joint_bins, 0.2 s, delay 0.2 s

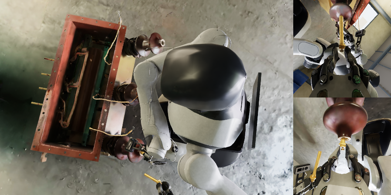R joints -3 -116 -20 -85 132 42 -60, 185 246 880, 21 24 -95, -21 -94 -28, 16. L joints 162 -63 -138 -107 -50 7 -79, 90 376 954, 53 -75 -40, 68 9 73, 16. Camera 198 162 2134, 3 -17 -99, -98 -18 0

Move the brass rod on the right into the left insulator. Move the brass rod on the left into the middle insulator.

128 128 128 128 128 128 128 0 128 128 128 128 128 128 128 0
